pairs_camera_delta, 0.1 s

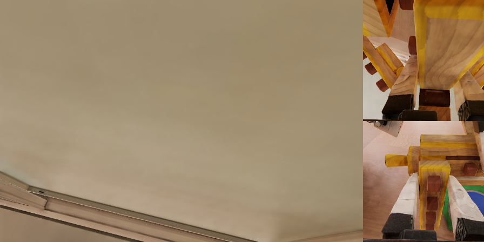R -21 -24 849, 99 4 16, 3 93 -37, 31. L 35 36 820, -13 69 71, 99 2 15, 31. Camera 952, 0 -46 -89

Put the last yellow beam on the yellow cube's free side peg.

R: position x=-3 y=+2 z=+1 rotation rx=+0.2 ry=-0.1 rz=+0.0 grip=-31 | L: position x=+0 y=+0 z=+0 grip=-31
